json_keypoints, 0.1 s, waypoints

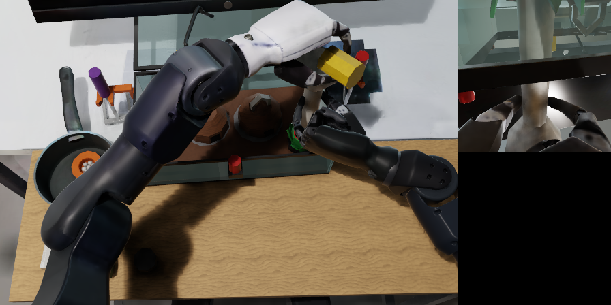R 558 -125 159, 97 24 4, -24 97 4, 26, tips 16 94 171, 16 137 186, 0 93 117, -19 97 120, -36 103 117. L 545 -143 275, -6 -67 -74, 65 -59 48, 37, tips -4 91 164, -3 147 176, 10 97 112, 24 100 112, 41 104 109. Camera 148 -4 874, 40 2 -91, -2 -100 -4
{"right": {"points": [441.8, -153.6, 154.6, 563.9, -147.6, 158.3, 552.8, -102.6, 160.1], "thumb": [15.8, 93.9, 170.8], "index": [16.5, 137.2, 185.6], "middle": [-0.1, 92.6, 117.1], "ring": [-18.6, 97.1, 119.6], "little": [-35.9, 103.2, 116.6]}, "left": {"points": [551.2, -63.2, 364.7, 563.1, -160.0, 289.2, 526.2, -126.4, 261.8], "thumb": [-3.6, 91.4, 164.3], "index": [-2.9, 146.6, 176.1], "middle": [9.7, 96.6, 112.5], "ring": [24.4, 100.2, 112.1], "little": [41.2, 103.9, 108.6]}}

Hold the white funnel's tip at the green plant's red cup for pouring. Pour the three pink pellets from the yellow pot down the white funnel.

{"right": {"points": [441.7, -153.5, 154.9, 560.5, -134.5, 159.1, 555.7, -115.1, 159.8], "thumb": [15.8, 93.8, 170.8], "index": [16.5, 136.9, 185.5], "middle": [0.0, 92.6, 117.0]}, "left": {"points": [532.7, -80.0, 382.7, 548.5, -151.0, 286.7, 537.3, -137.5, 277.0], "thumb": [-3.6, 91.2, 164.3], "index": [-3.0, 147.1, 176.2]}}
